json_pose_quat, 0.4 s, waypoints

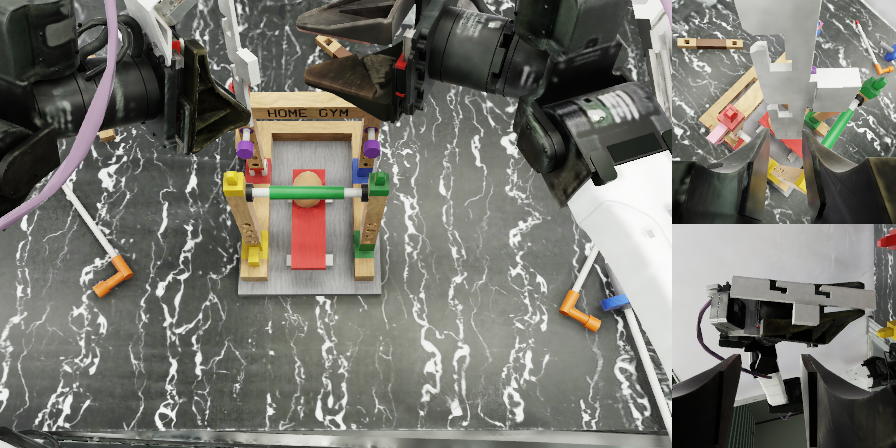R 362 -9 400, 36 92 -18, -23 -10 -97, 47. L 360 77 306, 51 -75 -42, -72 -64 27, 22. Camera 61 -27 803, 34 0 -94, 4 -100 2
{"right": {"position": [0.362, -0.009, 0.400], "rotation": [0.637, -0.740, 0.208, -0.062], "gripper": 0.047}, "left": {"position": [0.360, 0.077, 0.306], "rotation": [0.321, 0.797, -0.276, 0.431], "gripper": 0.022}}

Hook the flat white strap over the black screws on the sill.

{"right": {"position": [0.363, -0.009, 0.400], "rotation": [0.636, -0.740, 0.209, -0.064], "gripper": 0.046}, "left": {"position": [0.370, 0.056, 0.338], "rotation": [0.343, 0.756, -0.285, 0.480], "gripper": 0.009}}
